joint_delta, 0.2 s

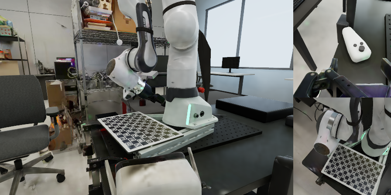R joints -38 11 -13 -169 -68 127 -1, -24 -231 65, -79 -25 -57, -31 95 0, 78. Camera 349 528 273, -36 -91 -21, -93 36 0

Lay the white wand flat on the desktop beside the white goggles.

R482513483493447508524501
